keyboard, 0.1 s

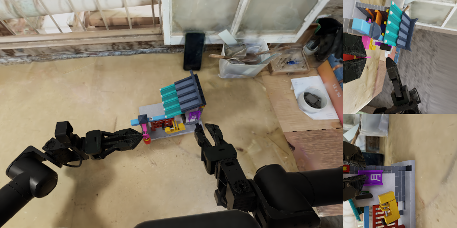R 104 580 214, -17 50 85, -98 -1 -19, 14. L -101 594 181, 98 1 19, 19 -18 -96, 3. Camera 718, 0 91 40, 100 0 0

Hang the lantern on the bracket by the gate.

L> w1 i1 x3
